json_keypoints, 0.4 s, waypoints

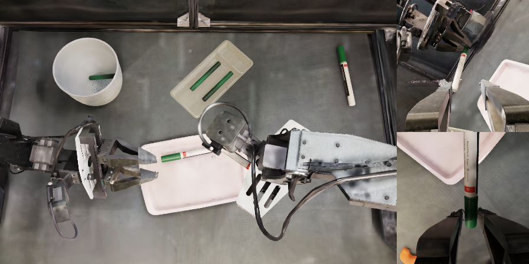R 65 -130 119, -1 -2 -100, 82 -58 1, 14. L 78 70 131, -13 -99 1, -57 7 -82, 31. Camera -3 -5 703, 25 -1 -97, 1 -100 1
{"right": {"points": [66.0, -127.4, 239.1, 51.1, -120.6, 119.0, 78.6, -140.1, 119.2]}, "left": {"points": [94.4, 189.0, 129.7, 63.6, 71.9, 109.9, 92.9, 68.3, 152.0]}}

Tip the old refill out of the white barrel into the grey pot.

{"right": {"points": [56.9, -108.6, 255.2, 46.8, -104.9, 135.2, 66.1, -110.3, 135.1]}, "left": {"points": [94.2, 188.9, 129.7, 63.2, 71.8, 109.6, 92.9, 68.3, 152.4]}}
